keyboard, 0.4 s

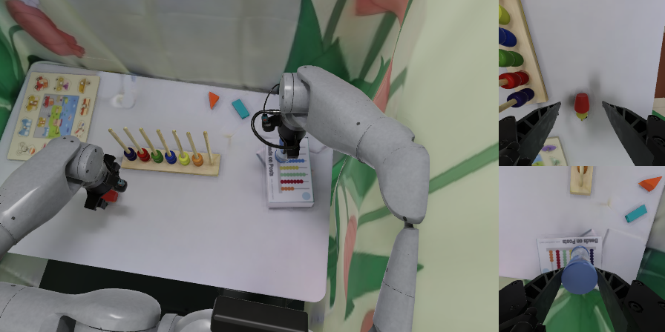R 96 920 369, -5 100 0, 1 0 100, 43. L -373 1006 266, -3 100 1, -24 0 -97, 66. Camera 1092, 0 95 32, 100 0 0

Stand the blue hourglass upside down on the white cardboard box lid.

R> f8 l1 x43 L> a5 f3 w1 i1 e1 j2
